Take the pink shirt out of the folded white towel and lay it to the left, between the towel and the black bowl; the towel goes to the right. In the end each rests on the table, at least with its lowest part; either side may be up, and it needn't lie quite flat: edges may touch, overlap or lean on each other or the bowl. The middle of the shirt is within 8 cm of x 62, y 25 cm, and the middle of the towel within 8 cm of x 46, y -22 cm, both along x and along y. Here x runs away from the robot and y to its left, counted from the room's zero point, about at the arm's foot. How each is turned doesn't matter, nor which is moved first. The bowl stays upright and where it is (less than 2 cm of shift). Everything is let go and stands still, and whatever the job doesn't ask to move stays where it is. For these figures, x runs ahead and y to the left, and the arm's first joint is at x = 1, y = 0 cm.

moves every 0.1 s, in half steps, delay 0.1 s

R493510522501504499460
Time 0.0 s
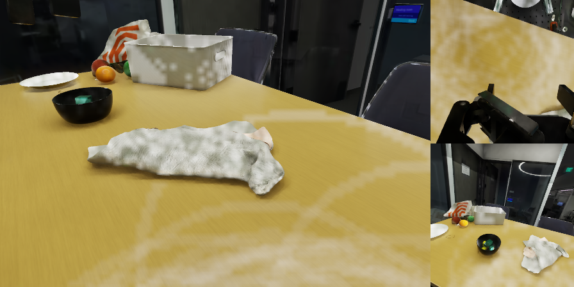C528 R460507321496598480422509562088e390437239

R486522545503508497460
R479534570504514499462
R473542586506518497473
R471546590506518497483
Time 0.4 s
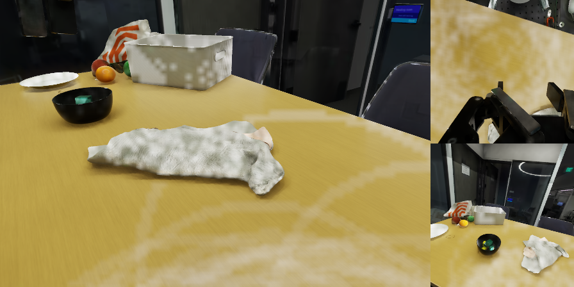C528 R458509326496598482424509565059e391436242

R471546593506518497493
R471544593506520497500
R472542592506520497500
R472540592506520497500
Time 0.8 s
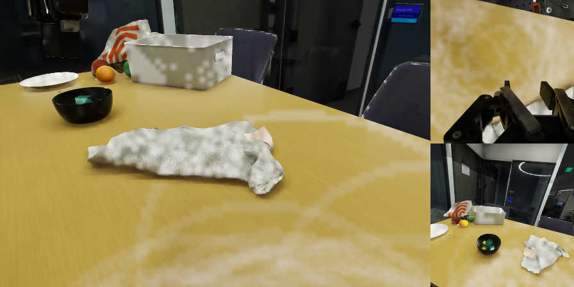C528 R454516339496599484430508571047e395434248

R472540595506520497500
R473536596506520497500
R472536598506520497500
R472536600507520499500
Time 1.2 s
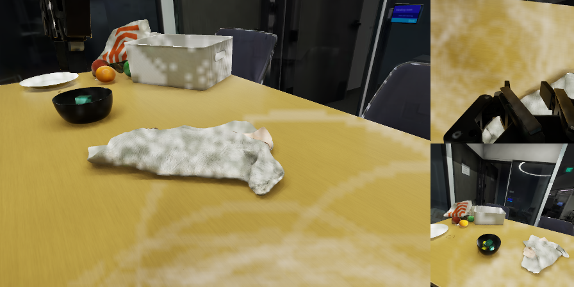C528 R450523351496599487437508578047e398432255

R472536600507518499500
R472536600507518499500
R472538600507520499500
R469538600507520499500
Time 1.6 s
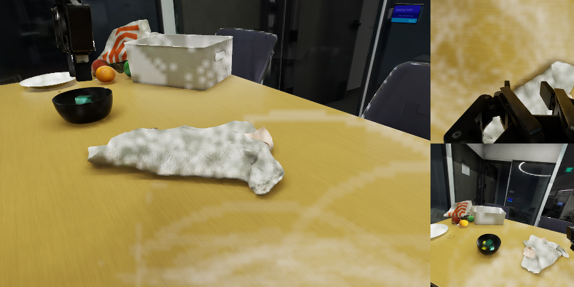C528 R446529364497599490444507583047e403431263

R469538600507520499500
R469538600507520499500
R472536600506520497500
R473536599506520497500
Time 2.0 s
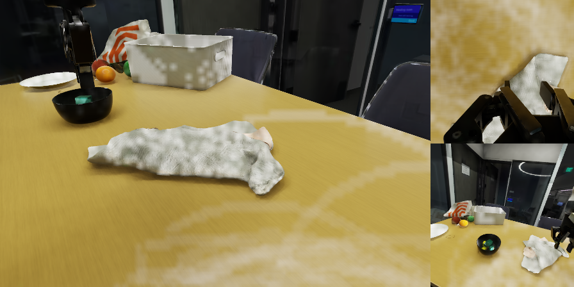C528 R441535377497600494453504588047e408431272

R475538601506518497500
R476538599504518496500
R486528574503512497500
R488524570503512497500
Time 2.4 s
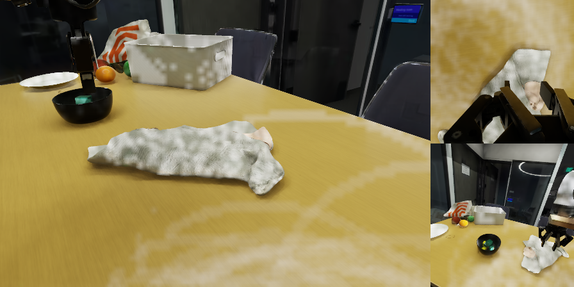C528 R437541389498600497461502592047e413432281

R491520565504512496500
R488518562504512496500
R487516557504510496500
R489514550503508497500
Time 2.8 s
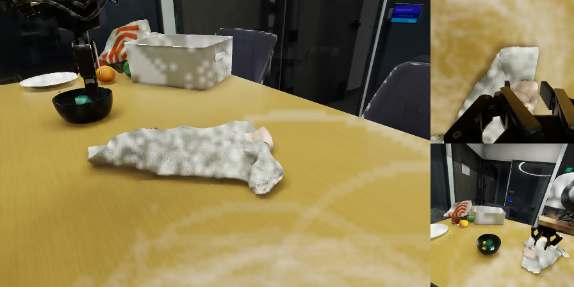C528 R435544396498600498466501594047e417434288

R494508538503506497500
R497506532503504497500
R497504530503504497500
R495504531503504497500
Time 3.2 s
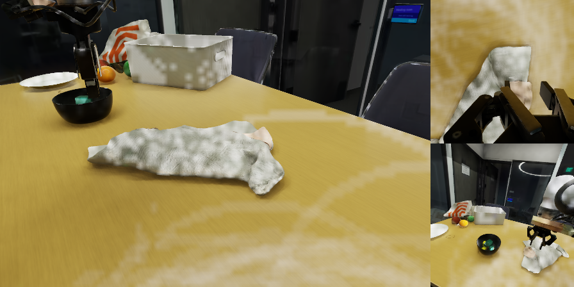C528 R434546401498600498468501595047e419435292

R494506529503504497500
R493506531503504497500
R494506529502504496500
R496504525502504496500
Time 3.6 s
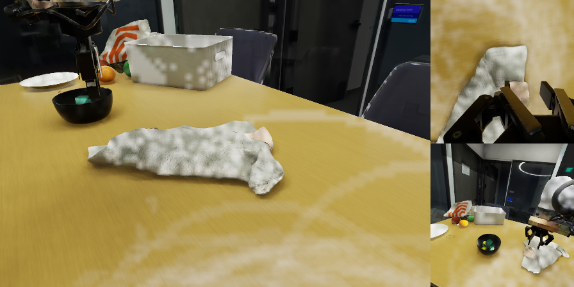C528 R433547403498600499470501595047e420436294

R499500520
R501498516
R501496513
R499496511
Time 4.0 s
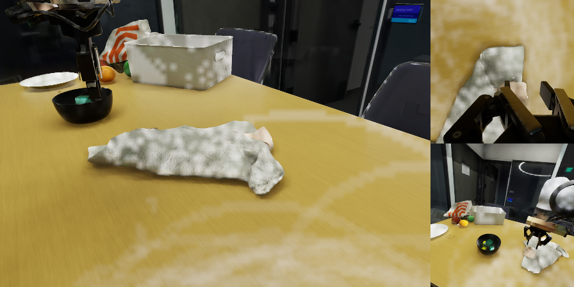C528 R433548404499600499471501596047e420436295

R499496511
R500498508
R498500507
R501500504
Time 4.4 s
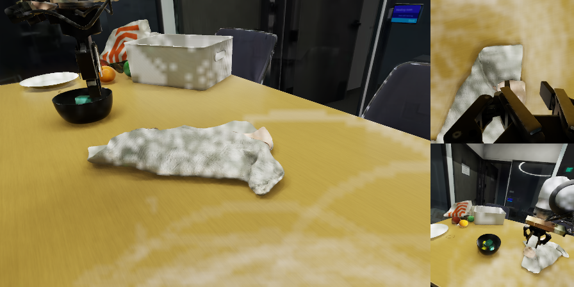C528 R433547405500600499471500596047e420436295

hold
hold
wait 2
R496526498
R493552498
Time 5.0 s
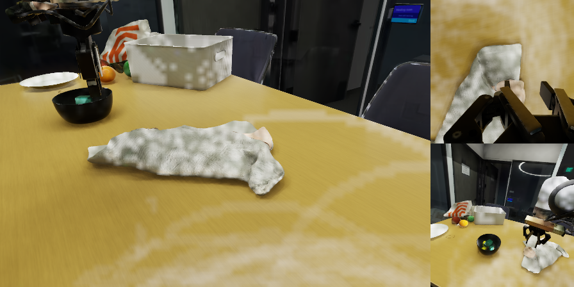C528 R433548406500600500471500596047e421437296

R487580498
R483598493
R482604492
R488578492
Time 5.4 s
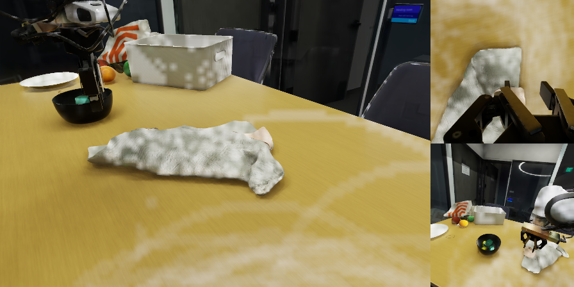C528 R431558407500600500471500596047e423439300

R492572491
R496562493
R498560491
R499544493
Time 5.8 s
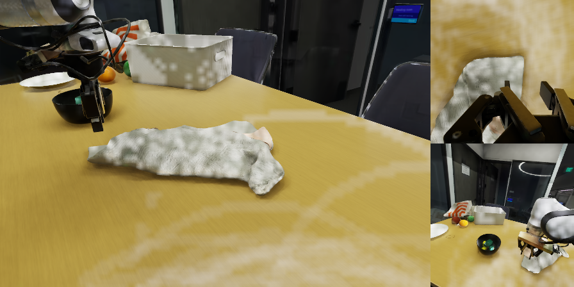C528 R429569407500600500471500596047e425442305

R500538492
R502532493
R503530492
R503528492
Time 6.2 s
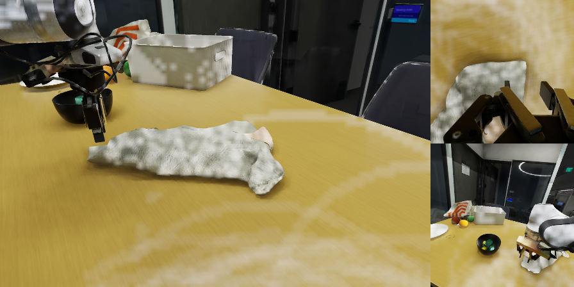C528 R429575407499600500471500596047e427444308

R502524490
R502516490
R502514490
R505516490
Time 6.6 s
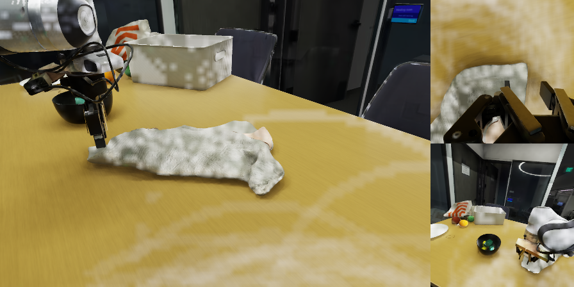C528 R429579407499600500471500596047e428446310

R505518490
R505516490
R503512489
R502508490
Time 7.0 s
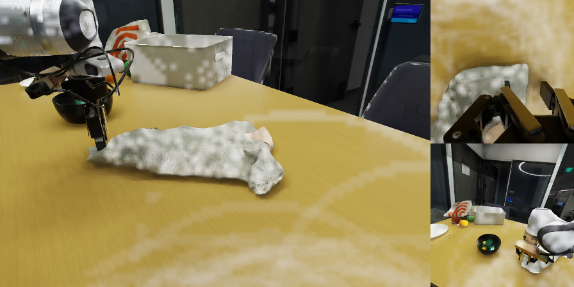C528 R429580407500600500471500596047e428446311

R502508490
R502508490
R503508489
R502508490
R503508489
R503506489
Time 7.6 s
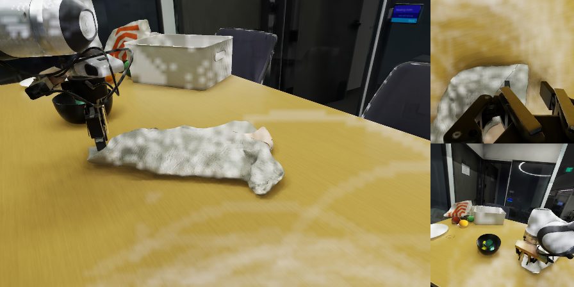C528 R429581407500600500471500596047e428446311

R502506487
R502506487
R502506487
R502506487
R502506487
R502506487500500500460
R502506487500500500460
R501508489500500500460
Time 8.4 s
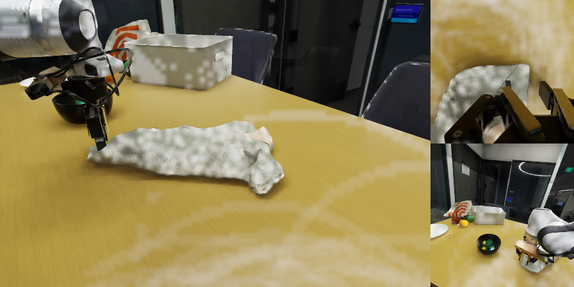C528 R429580407500600500471500596040e428446311

R498510491499500501466
R496512493499500501476
R499514487496500501486
R501512489497500500490
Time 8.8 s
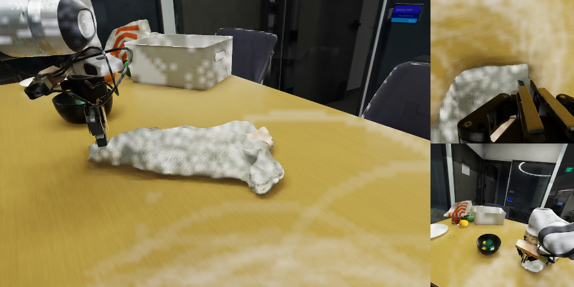C528 R429580407500600501471499596010e427446310

R501510489497500500490
R501510489497500500490
R501510489
R501510489
R501510489
R501510489
R507498475
R513488461
R526482433497496500491
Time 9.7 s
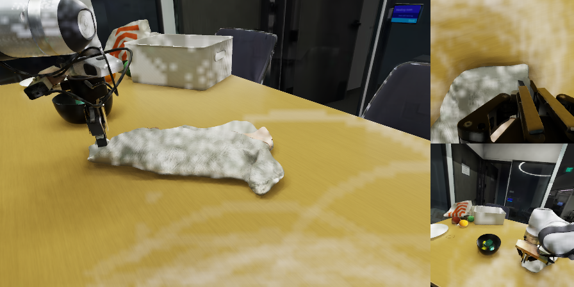C528 R429580407500600501472499596010e427445310

R537478413499494501491
R542476406499492501491
R544476399499490501491
R544478399500488503491
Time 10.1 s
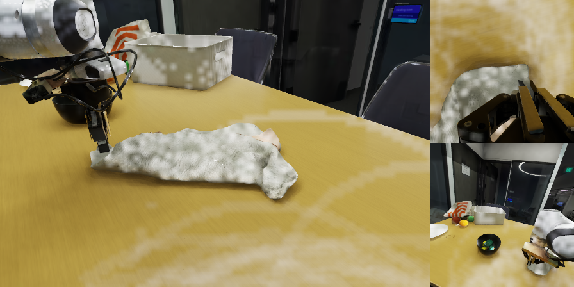C528 R434580397501600500470500595010e427442305

R543478398501488501491
R533478422501490501491
R533476422503490500491
R533476420503490500491
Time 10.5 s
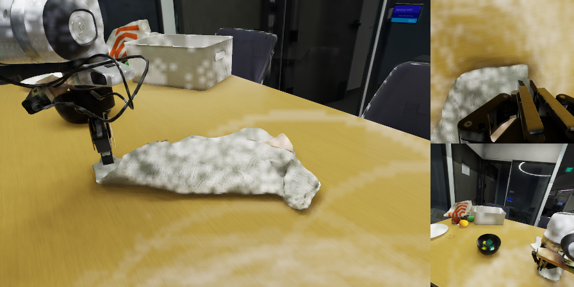C528 R440580385500600499466501594010e425438297

R539476412503488500491
R532476428503490500491
R535478425503490500491
R537478424503490500491
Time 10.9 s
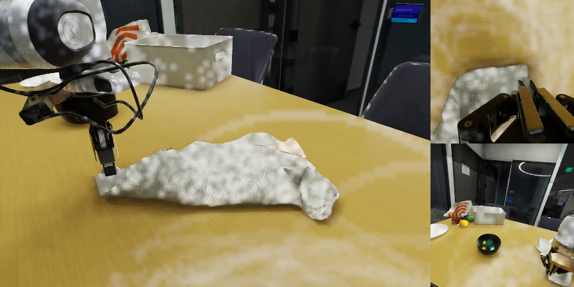C528 R444580373500600499462501593010e422435291

R543478416503488500491
R533478432503490500491
R535478428503490500491
R537478427504490499491
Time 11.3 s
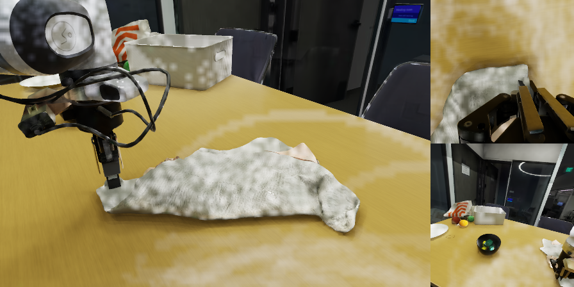C528 R450580363499600498458501591010e420433285

R541478417504488499491
R535478434504490499491
R535478431504490499491
R536478430504490499491
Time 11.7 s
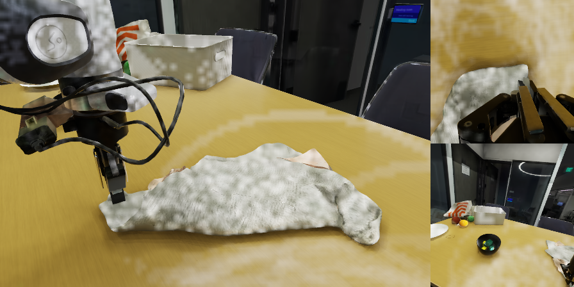C528 R454580352499600498455501589010e417432279

R543478422504488499491
R536478438504490499491
R538478434504490499491
R538478431504490499491
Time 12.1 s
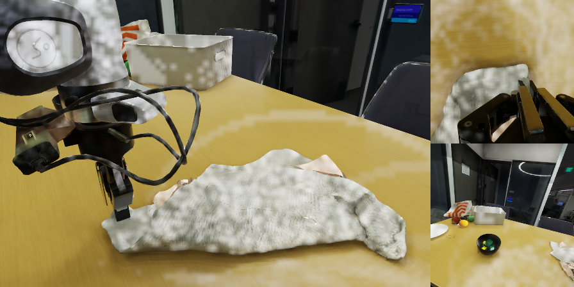C528 R459580341499600498451501587010e415431274

R542480427504488499491
R537478440506490497491
R536482447504492496491
R531484454504492496491
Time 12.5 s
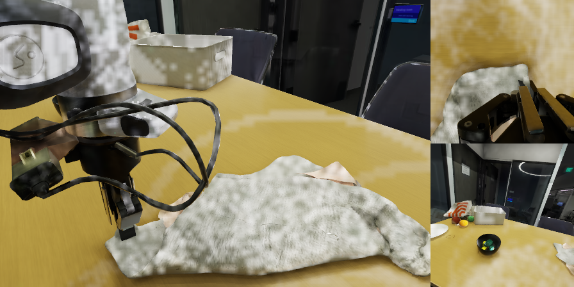C528 R464579330498600499448500585010e413430270

R529486458503492497491
R529486463503492497491
R527486468502494496491
R524486476502494496491
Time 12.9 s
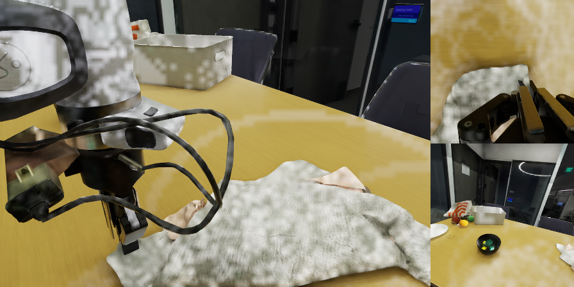C528 R466580325498600499446500584010e412430267

R521488479502496496491
R521488481502496496491
R522490480
R523492477
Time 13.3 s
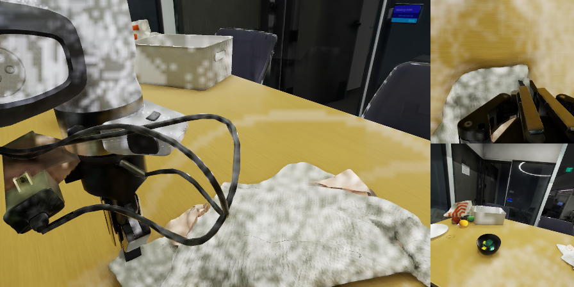C528 R468580322499600499446500584010e412430266

R521492479
R518492481
R515492487
R513490488
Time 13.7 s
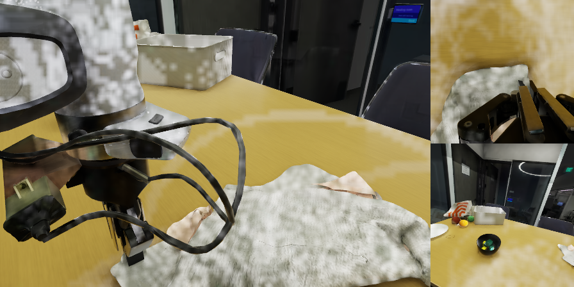C528 R469580321499600500446500584010e411430266

R512490489
R510492491
R507492496
R504492502
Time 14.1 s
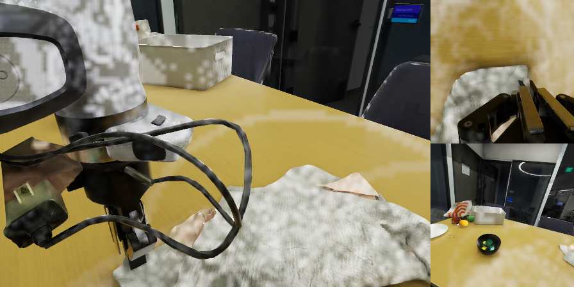C528 R470580319500600500445500584010e411430266

R503494506
R500494506
R500496506
R500498503
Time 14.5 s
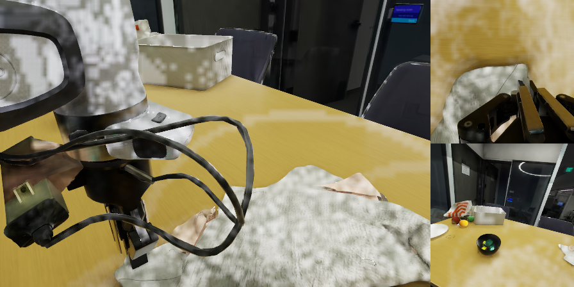C528 R470579319500600500444500583010e410430265

hold
hold
hold
R500496500500500503538
R500492500499500501538
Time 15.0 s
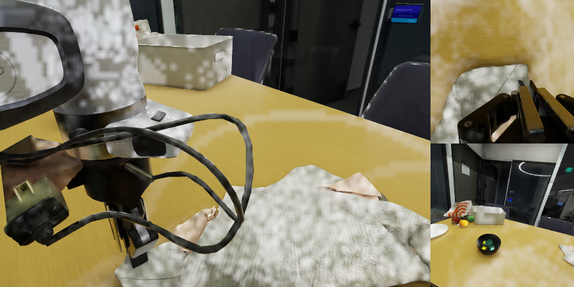C528 R471579319501600500444500583010e410430265

R500470500499500501537
R501448501500500500527
R512410511501502501518
R524382518503504500508
